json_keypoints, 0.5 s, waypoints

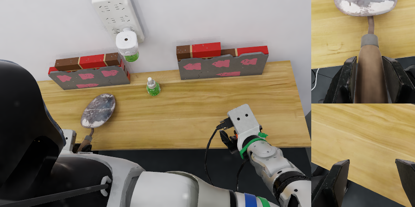R 219 -248 91, 64 35 -68, 47 -88 -1, 55. L 153 189 58, 65 -2 -76, -4 -100 -1, 31. Camera -17 -189 717, 43 22 -88, 11 -97 -20
{"right": {"points": [142.0, -290.3, 172.6, 201.3, -215.1, 91.1, 237.0, -281.2, 90.6]}, "left": {"points": [75.1, 191.4, 148.8, 152.3, 163.8, 57.5, 154.4, 214.5, 58.1]}}

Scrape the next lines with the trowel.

{"right": {"points": [142.0, -290.6, 172.4, 201.9, -215.4, 91.2, 237.6, -282.4, 90.8]}, "left": {"points": [110.5, 194.4, 145.0, 182.9, 181.0, 49.7, 183.9, 201.0, 49.8]}}
